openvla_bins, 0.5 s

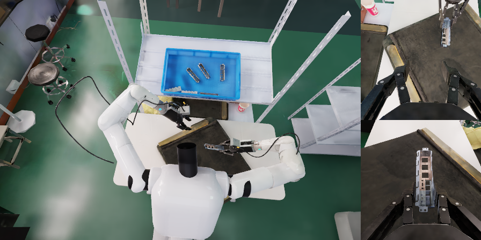R 259 192 1328, -81 14 57, 13 -91 40, 32. L 59 30 1233, 64 39 66, -3 87 -49, 60. Camera 1423, 2 -48 -88

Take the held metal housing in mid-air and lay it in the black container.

165 173 133 117 140 150 0 128 128 128 128 128 128 162
